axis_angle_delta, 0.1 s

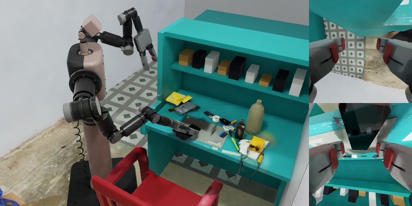R 608 -60 32, 61 47 -64, -61 79 0, 106. L 418 431 268, 28 2 -96, -62 -76 -19, 106. Camera 173 -1554 1294, 11 82 -56, 99 -14 0

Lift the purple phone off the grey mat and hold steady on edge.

right position: -0.1 0.0 -0.3; rotation: 0.42 0.40 -0.81 0.2; gripper: 10.6
left position: -0.1 0.2 -0.1; rotation: 0.65 0.69 0.31 0.1
